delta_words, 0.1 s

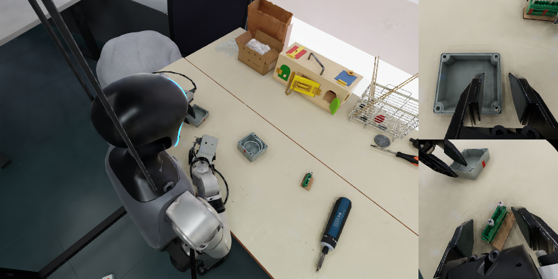R -23 702 424, -2 51 86, 100 1 2, 55. L -71 698 555, 57 71 -42, -59 -1 -81, 31. Camera 725, 0 83 55, 100 0 0

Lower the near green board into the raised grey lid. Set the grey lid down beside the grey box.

R right 3 down 5 tipaway 0 close 1 L left 2 down 6 near 2 tipaway 0 close 1
